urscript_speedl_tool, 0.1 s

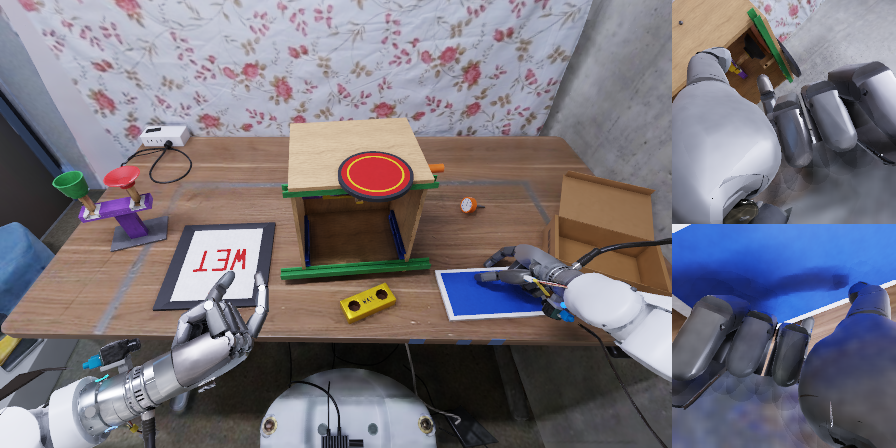R 324 591 391, -48 87 14, -65 -25 -72, 48, tips -62 -136 230, -61 -194 232, -20 -142 134, -1 -145 130, 17 -145 120. L -145 393 256, 9 -34 94, 95 -25 -18, 35, tips -77 146 216, -78 192 217, -35 150 115, -16 152 116, 7 157 113. Camera 609, -1 74 68, 100 1 0

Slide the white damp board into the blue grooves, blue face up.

speedl(in_tool([0.072, 0.081, -0.015, 0.00, 0.00, 0.00]), a=5) # right
rq_move(118) # right
set_thumb([0.000, 0.000, 0.000]) # right
set_index([0.000, 0.000, 0.000]) # right
set_middle([0.000, 0.000, 0.000]) # right
set_ring([0.000, 0.000, 0.000]) # right
set_little([0.000, 0.000, 0.000]) # right
speedl(in_tool([0.000, 0.000, 0.000, 0.00, 0.00, 0.00]), a=5) # left
rq_move(165) # left
set_thumb([0.000, 0.000, 0.000]) # left
set_index([0.000, 0.000, 0.000]) # left
set_middle([0.000, 0.000, 0.000]) # left
set_ring([0.000, 0.000, 0.000]) # left
set_little([0.000, 0.000, 0.000]) # left
